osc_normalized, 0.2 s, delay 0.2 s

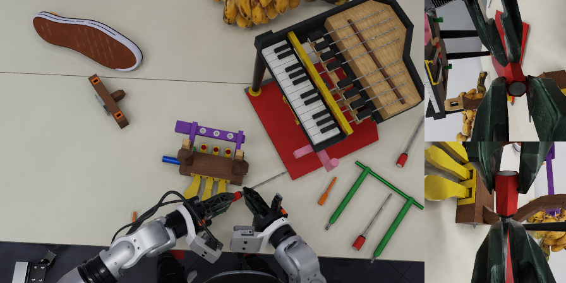R 252 -34 93, 78 50 -37, 46 -7 88, 4. L 237 1 104, 44 -85 -29, -18 23 -96, 16. Camera 87 38 933, 31 0 -95, -2 -100 0

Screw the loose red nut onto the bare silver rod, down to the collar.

[0.002, -0.001, 0.001, 0.000, 0.000, 0.000, 1.00, -0.004, -0.003, 0.000, 0.252, -0.493, -0.183, 1.00]
